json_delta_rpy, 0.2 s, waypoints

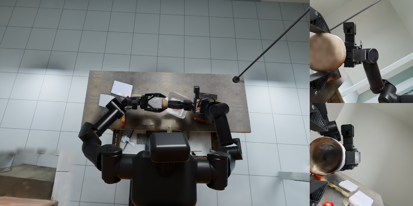R 385 -13 196, 0 100 0, 50 0 -87, 92. L 391 -8 195, 0 -100 0, -86 0 -50, 74. Camera 16 49 1312, 32 1 -95, 5 -100 1

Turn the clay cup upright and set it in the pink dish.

{"right": {"position": {"x": -2.7, "y": 10.4, "z": -1.0}, "rotation": {"roll": 0.1, "pitch": 0.2, "yaw": 0.1}}, "left": {"position": {"x": -0.1, "y": 0.0, "z": 0.0}, "grip": 0.54}}
